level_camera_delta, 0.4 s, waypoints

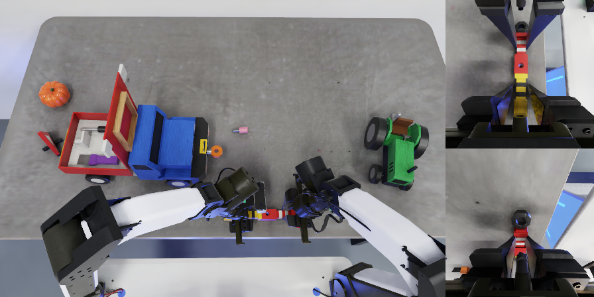R 167 817 176, -31 95 -1, 0 -1 -100, 18. L 74 822 176, 46 89 2, 3 1 -100, 34. Camera 835, 1 91 41, 100 -1 0

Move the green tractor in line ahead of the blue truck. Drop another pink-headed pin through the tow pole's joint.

R501501499500500500516 L500500500500500500499
